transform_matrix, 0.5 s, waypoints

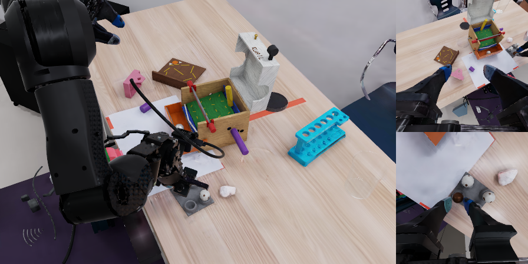R 166 -143 27, 23 21 -95, 65 -76 -1, 23. L 172 212 219, 74 -36 -57, -44 -90 0, 66. Camera -18 -644 771, 29 62 -73, 91 -43 0
right matrix: 0.720 0.654 0.233 0.166 0.618 -0.756 0.214 -0.143 0.316 -0.010 -0.949 0.027; gripper: 0.023
left matrix: 0.515 -0.440 0.735 0.172 -0.248 -0.898 -0.364 0.212 0.820 0.005 -0.572 0.219; gripper: 0.066

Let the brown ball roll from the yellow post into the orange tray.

right matrix: 0.842 0.333 0.424 0.252 0.306 -0.943 0.133 -0.071 0.444 0.018 -0.896 0.158; gripper: 0.013
left matrix: 0.514 -0.440 0.736 0.172 -0.247 -0.898 -0.364 0.212 0.821 0.005 -0.571 0.220; gripper: 0.067
